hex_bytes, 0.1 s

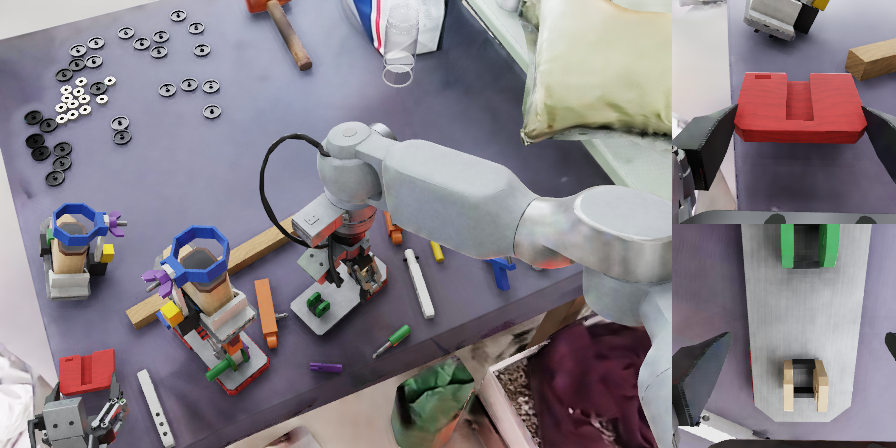R 10 997 539, -4 100 -4, -68 0 73, 96. L -369 990 370, -19 35 92, 98 1 20, 80. Camera 1030, 0 84 55, 100 0 0

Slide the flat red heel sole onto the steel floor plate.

7FC80081D80080080005E800800800800800800551
